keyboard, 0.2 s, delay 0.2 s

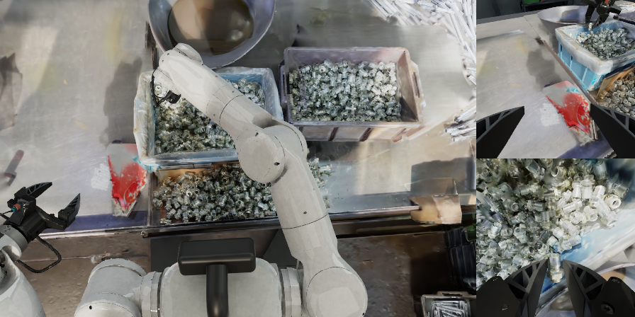R -138 1002 570, 0 93 37, -77 -23 60, 21. L -451 941 224, 29 58 76, 93 2 -37, 90. Camera 1169, -1 95 32, 100 1 0

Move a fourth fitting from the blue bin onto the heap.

R> r1 x21
